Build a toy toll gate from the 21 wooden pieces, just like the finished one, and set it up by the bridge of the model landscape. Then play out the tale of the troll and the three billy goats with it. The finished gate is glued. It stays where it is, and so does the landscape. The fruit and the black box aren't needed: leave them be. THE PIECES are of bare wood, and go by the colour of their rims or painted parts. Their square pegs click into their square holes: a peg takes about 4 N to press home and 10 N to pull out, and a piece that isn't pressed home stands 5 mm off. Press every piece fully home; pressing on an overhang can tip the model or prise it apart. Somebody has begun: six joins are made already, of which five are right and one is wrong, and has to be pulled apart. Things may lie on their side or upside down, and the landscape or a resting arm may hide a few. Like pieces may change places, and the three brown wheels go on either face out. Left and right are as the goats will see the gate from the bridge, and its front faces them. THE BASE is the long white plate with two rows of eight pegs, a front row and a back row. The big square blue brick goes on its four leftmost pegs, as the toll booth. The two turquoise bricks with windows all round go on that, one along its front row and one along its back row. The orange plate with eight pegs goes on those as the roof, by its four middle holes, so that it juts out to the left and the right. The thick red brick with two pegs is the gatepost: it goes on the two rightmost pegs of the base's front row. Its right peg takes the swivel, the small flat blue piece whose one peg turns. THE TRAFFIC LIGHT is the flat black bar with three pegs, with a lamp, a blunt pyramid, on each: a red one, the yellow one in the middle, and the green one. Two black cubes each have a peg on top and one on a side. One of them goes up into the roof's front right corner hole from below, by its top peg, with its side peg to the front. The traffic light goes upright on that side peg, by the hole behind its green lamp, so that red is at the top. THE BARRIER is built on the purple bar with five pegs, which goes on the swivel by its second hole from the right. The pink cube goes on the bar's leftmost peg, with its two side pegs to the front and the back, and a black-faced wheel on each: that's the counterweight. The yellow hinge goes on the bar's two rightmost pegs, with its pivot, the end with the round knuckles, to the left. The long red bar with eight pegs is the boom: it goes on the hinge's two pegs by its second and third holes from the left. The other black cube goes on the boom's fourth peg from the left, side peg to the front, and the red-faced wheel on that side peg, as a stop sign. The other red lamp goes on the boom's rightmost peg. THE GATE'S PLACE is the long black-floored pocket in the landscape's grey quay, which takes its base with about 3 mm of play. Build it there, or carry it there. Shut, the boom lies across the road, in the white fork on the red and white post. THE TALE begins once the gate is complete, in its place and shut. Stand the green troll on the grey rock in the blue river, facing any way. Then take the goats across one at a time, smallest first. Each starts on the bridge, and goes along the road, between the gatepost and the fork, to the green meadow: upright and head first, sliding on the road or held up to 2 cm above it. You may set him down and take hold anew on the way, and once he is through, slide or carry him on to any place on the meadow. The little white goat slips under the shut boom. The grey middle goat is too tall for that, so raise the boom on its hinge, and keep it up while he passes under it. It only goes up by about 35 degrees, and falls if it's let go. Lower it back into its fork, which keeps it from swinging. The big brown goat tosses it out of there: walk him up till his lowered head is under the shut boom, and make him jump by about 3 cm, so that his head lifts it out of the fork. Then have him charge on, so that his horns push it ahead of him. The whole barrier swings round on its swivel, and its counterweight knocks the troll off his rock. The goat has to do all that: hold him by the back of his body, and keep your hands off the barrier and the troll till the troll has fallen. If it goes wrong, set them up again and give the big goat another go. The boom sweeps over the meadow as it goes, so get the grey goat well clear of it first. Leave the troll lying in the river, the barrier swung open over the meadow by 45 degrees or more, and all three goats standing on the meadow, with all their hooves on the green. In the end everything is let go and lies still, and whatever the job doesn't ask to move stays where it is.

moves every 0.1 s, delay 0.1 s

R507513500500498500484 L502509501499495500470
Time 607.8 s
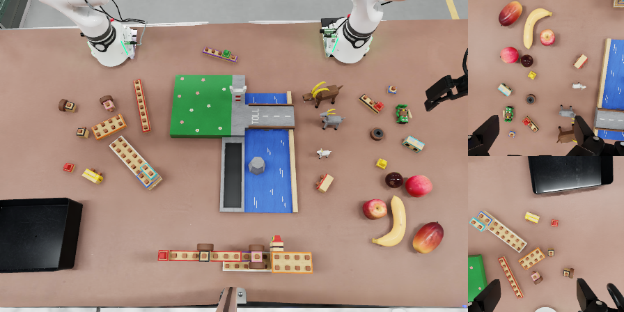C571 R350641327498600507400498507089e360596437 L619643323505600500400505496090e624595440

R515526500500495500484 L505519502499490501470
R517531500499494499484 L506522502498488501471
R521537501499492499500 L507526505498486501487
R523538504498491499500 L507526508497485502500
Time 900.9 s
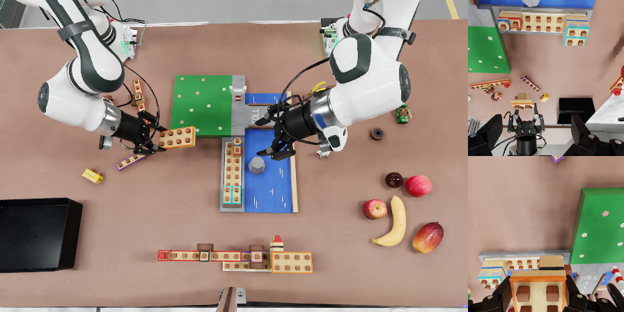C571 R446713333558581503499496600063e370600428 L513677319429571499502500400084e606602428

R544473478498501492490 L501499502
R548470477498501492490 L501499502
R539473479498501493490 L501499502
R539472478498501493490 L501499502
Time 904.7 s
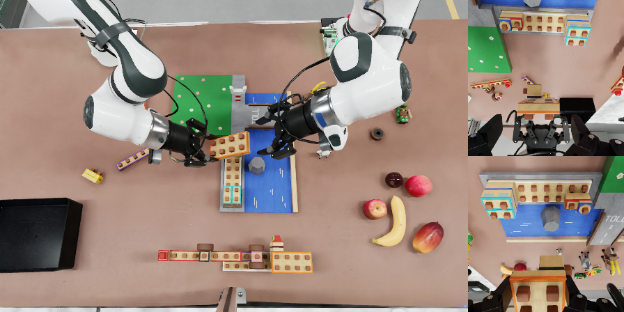C571 R487697319571571502498499600063e380610413 L514677320429571499502501400084e606601428

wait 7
L494506500
L489512500
L483518500
L479521499500501499500
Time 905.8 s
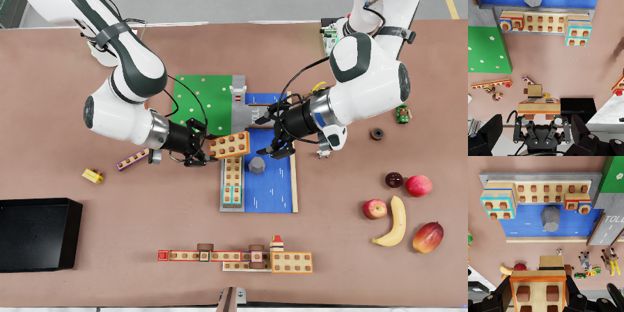C571 R487697319571571502498499600063e380610413 L513678321429571500502501400084e606601428

L481519496
L482516493
L483513490
L484510489
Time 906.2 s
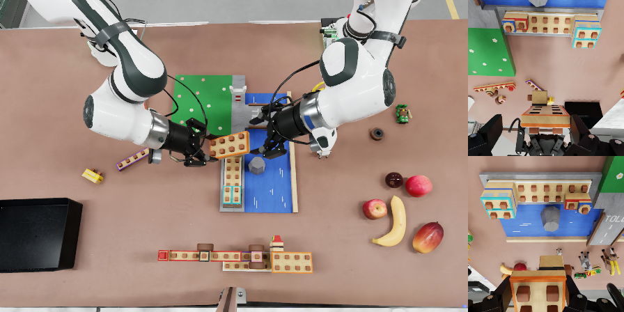C571 R487696319571571502498499600063e380610414 L509683323430572502500503400084e604603427

L484509489
L485509490
L487507490
L487507490
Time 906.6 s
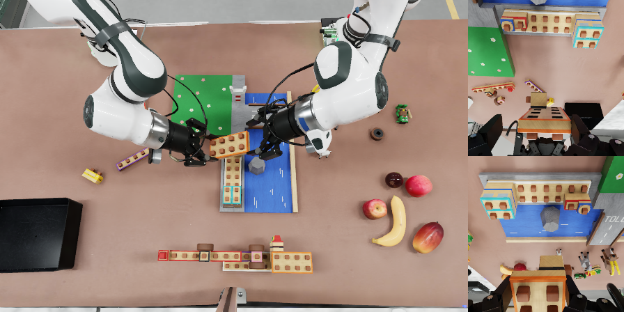C571 R487697319571571502498499600063e380610414 L507685323430572502500503400084e603603426

L487507489
L487507489
L488506489
L490505490
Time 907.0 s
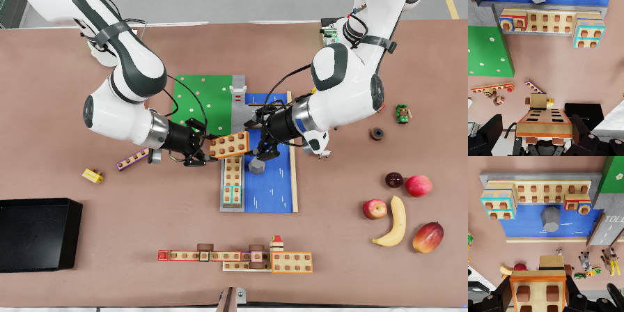C571 R486697319571571502498499600063e380610414 L506686323430572502500503400084e602604425

L491503490
L492502490498499502500
L492502490498499502500
L492502490
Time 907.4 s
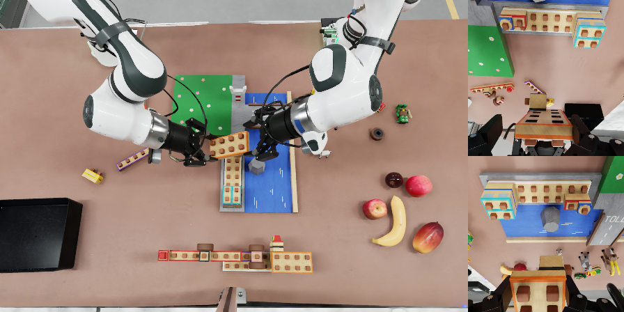C571 R486697319571571502498499600063e380610414 L505687322430571502501503400084e601605425

L493503492
L495502494
L497501497
hold
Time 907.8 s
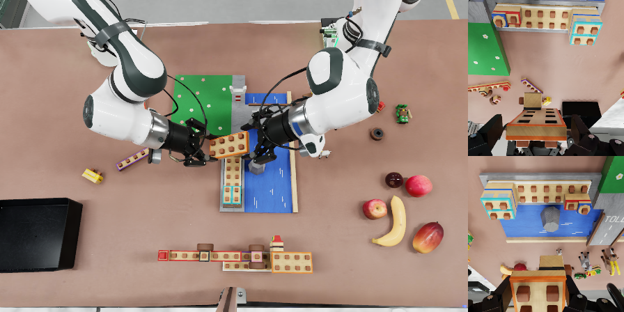C571 R486697319571571502498499600063e380610414 L503688320429571500501502400084e600605424

hold
L501499501
L501499501
L501499501
L501499501
L501499501
L501499501
L501499501
L501499501
L501499501500500500460
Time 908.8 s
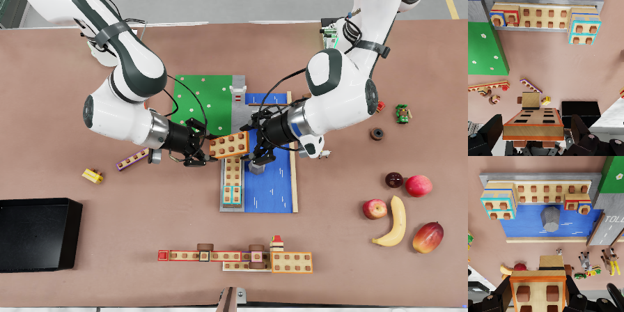C571 R486697319571571502498499600063e380610414 L503688320429571500501501400084e600606423

L501499501500500500460
L501499501500500500460
L502499501500500500460
L502500501500500500460
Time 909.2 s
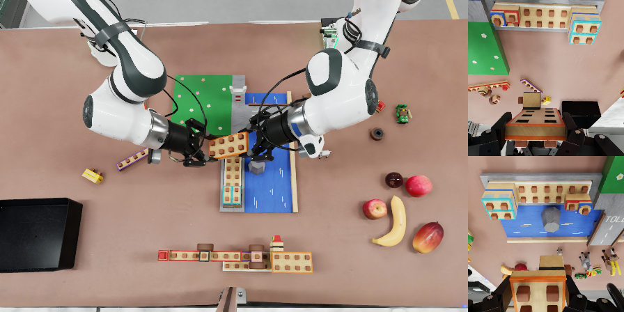C571 R486697319571571501498500600063e380610414 L503688320429571500501501400064e600606423

L502500501500500500460
L502500501500500500460
hold
hold
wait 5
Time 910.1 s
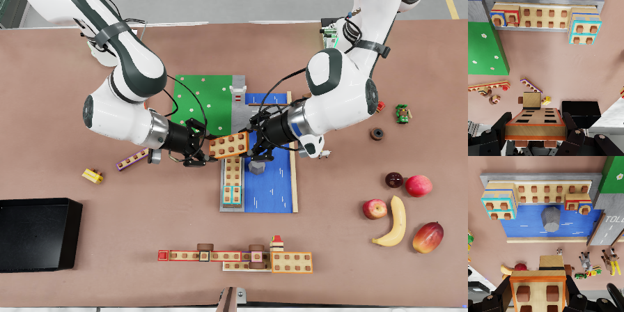C571 R486697319571571502498500600063e380610414 L503688320429571500501502400064e600606423

hold
hold
hold
hold
R499500500500500500516
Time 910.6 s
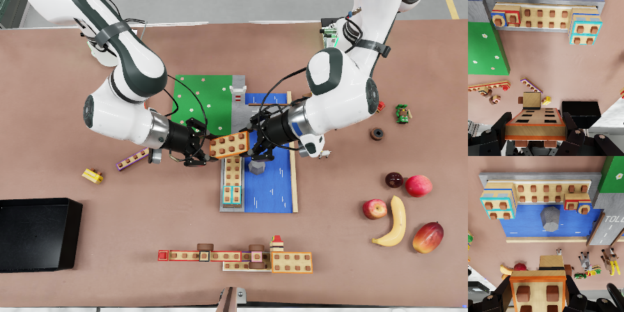C571 R487697320571571502498499600063e380610414 L503688320429571500501502400064e600605424

R499500500500500500516
R499500500500500500516
R499500499500500500511
R499500498
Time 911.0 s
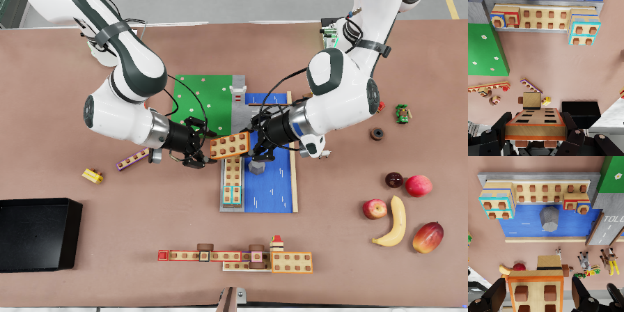C571 R487697320571571502498499600079e380610414 L504688320429571500501501400064e600605424

R499500498 L497499501
R499500498 L497499501
R499500498 L497499501
L497499501
L497499501
L497499501
R496496499 L498499501
R492492499
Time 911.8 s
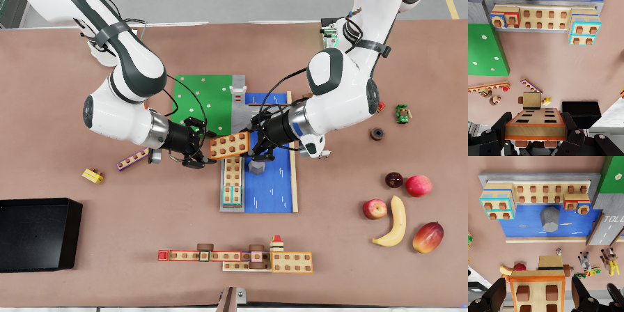C571 R486697320571571502498499600079e380609414 L503688320429571500501501400064e600605424

R489488500
R486486501
R484487505
R483489508501499500500
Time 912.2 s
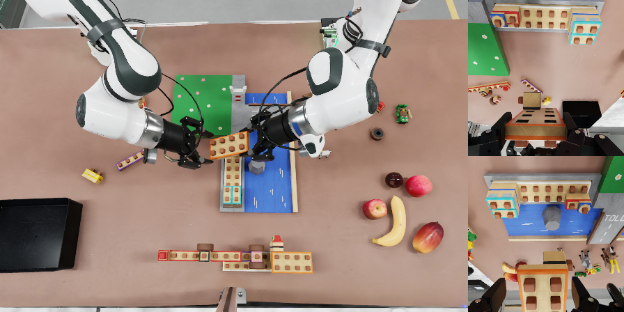C571 R484693318571570501498500600079e379608415 L503688320429571500501501400064e600605424

R482492515500494499500 L499501505498505501490
R481495520500489497500 L498503510496511502490
R481498526499484495500 L498505516493518504490
R481500529499481492500 L498506518491523506490
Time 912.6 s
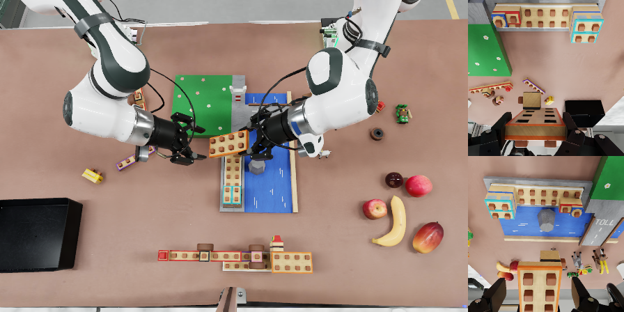C571 R478691322571570506491500600079e376606417 L503688322429570503496500400064e600605424

R484502531499479490472 L500508517490525507490
R487503531499479489472 L501510516490525508490
R491503531499479487473 L500511514490525509490
R495503531498479486491 L498512513489525510490
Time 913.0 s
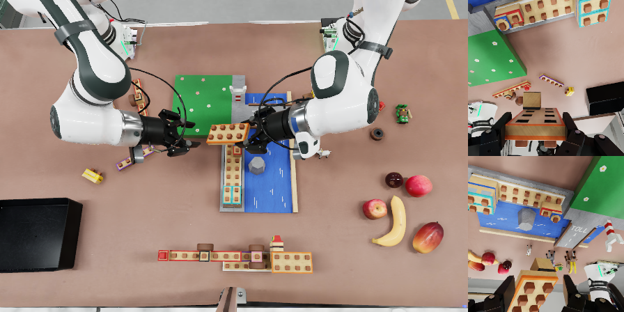C571 R471692331572565522469503595056e373606417 L502688329426566514473490404064e601606423

R500503521499486489500 L497512511489525511490
R505502510500492492500 L496511510489524511490
R509501502501497495500 L495511509489524512490
R510500500501499496500 L495510508489524513490
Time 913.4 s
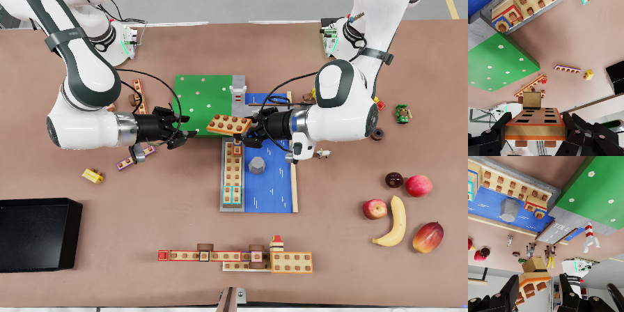C571 R468692337573561532455507589051e371606417 L502690334425561525453477415064e601607420

R509502507500493492500 L495510508489523514490
R507505516500487488500 L496511508489523515490
R508510522499483485500 L496511509489522515490
R510513523500481483500 L496511510489522516490
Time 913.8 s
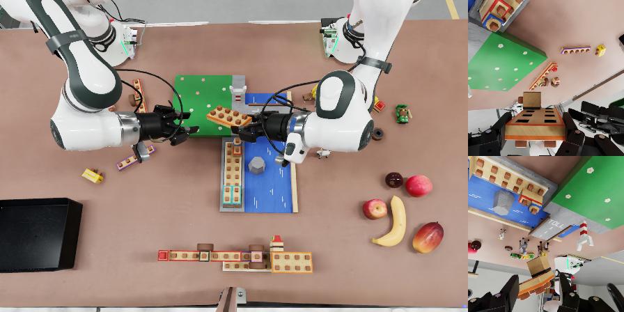C571 R469693342573557538448510585051e371607415 L501691339424554537439462431064e601610416

R517514520500482484500 L496511509490520515490
R522512515500485485500 L497510508492517514490
R523508508500489487500 L497509505494513512490
R521505504500493491500 L498508502496510509490
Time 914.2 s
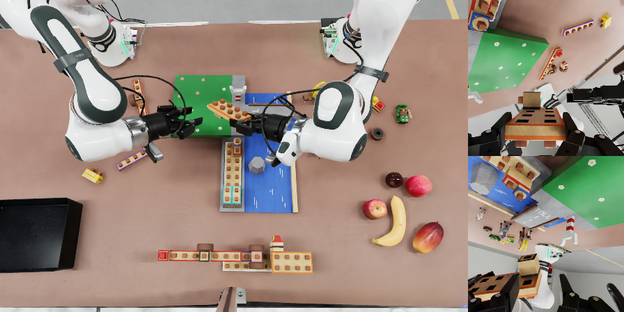C571 R471698350571548551435519574051e371610410 L501693344425548546433447447064e600613412

R518503502501496494500 L499507501497508507490
R516502501501498496500 L499506499497506506490
R515502501501499497500 L499506499497505506490
R515503501500499497500 L500506499498505505490
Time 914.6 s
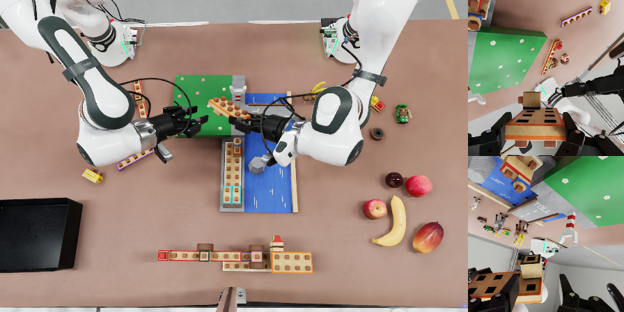C571 R474699352571545554433522570051e372613407 L500694346426546549433442453064e600614410

R516504501 L500507499498505505490
R516505501 L500507499499504505490
R515505499 L500507498499504504490
R513504497 L501507497499503504490
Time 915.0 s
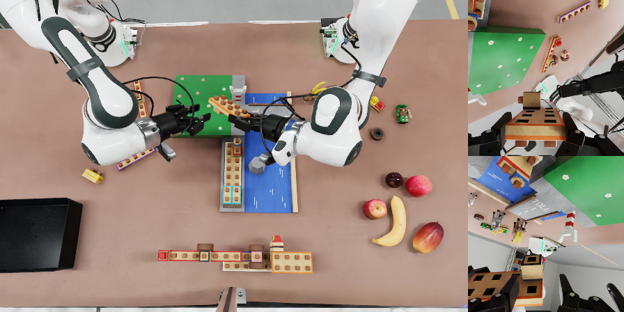C571 R476700354570544556431523569051e372613406 L500694347426544551434439456064e600615410

R512504495 L501506496499502503490
R511503494 L501506496500502503490
R510503494 L501506496
R510503494 L500506496
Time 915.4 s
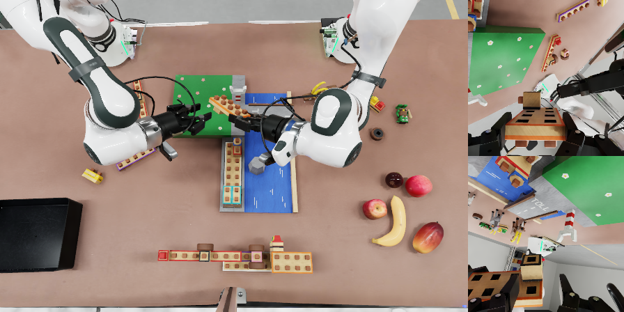C571 R477700354570544556431523569051e373614406 L500694347426544551434438457064e600615409

R509503495 L500505497
R507502496 L499503498
R504501497
R502500497 L499498501
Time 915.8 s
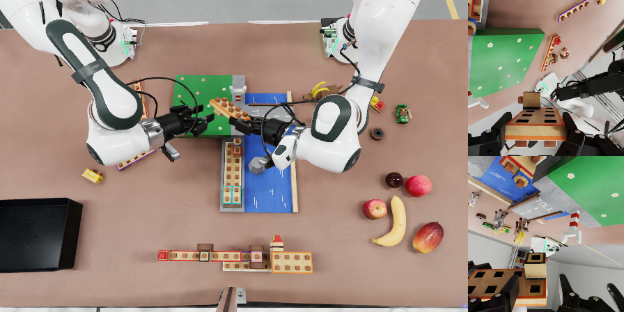C571 R479701354572543555432523570051e373614405 L500696346426542552435437458064e599617407

L500497501
L501498502
L501499502
L501500502
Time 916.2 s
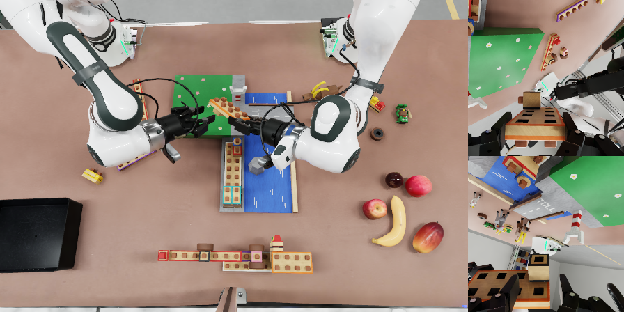C571 R480701353572543555433524570051e373615405 L500696345426542553435437458064e599617407

L501500502
L501500502
L501500502
L501500502
L501500502
L501500502
R507504506 L501500502
R514507510 L501499502
R520510513
R518510512
R515510511
R511509509
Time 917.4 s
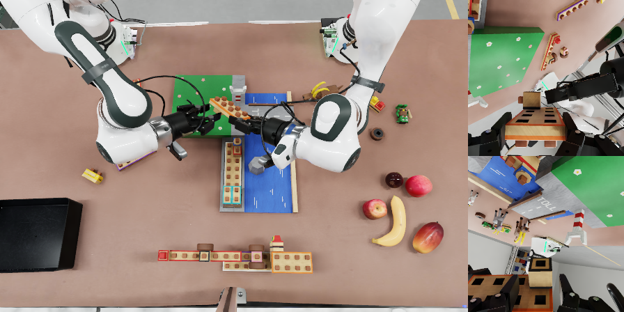C571 R484703356571543555432524569051e375616405 L500695346426542553435437458064e600617408

R509508508
R508507507 L500502499
R507507507 L500502499
R505505506 L500502498
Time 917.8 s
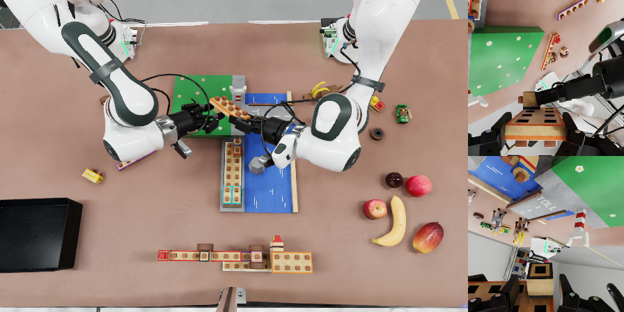C571 R487704358571543555432523570051e376616404 L500695346426542553435437458064e600617408

R506505506 L499501498
R506506506 L499501498
R506506505 L499501498
R504505504 L499501498
